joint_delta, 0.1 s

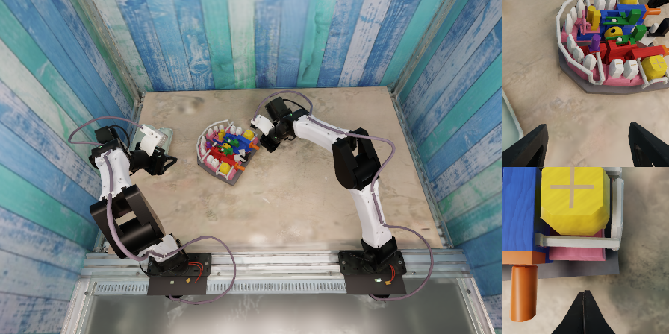R joints 33 132 105 -36 -13 -20, 441 24 40, 24 42 -87, 83 -55 -4, 0. L joints 30 83 62 -52 46 60, 315 345 160, 53 -52 -67, -63 -77 9, 59. Camera -176 59 924, 50 1 -86, -1 -100 -2

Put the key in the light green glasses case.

R507516514520519510500 L525472438537598570501
